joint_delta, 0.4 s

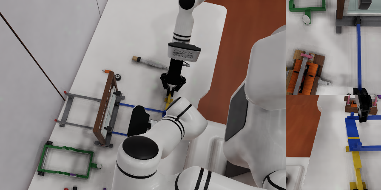R joints 24 86 44 67 -69 54 -102, 241 -131 21, -6 65 -76, 100 9 0, 8. L joints -88 -98 -3 -98 -62 57 55, 258 60 43, 20 1 -98, 9 -100 1, 6. Camera 227 260 949, 11 -36 -93, -96 -29 0

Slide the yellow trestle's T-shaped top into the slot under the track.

R509509484524482474536492 L499499500501499500500494
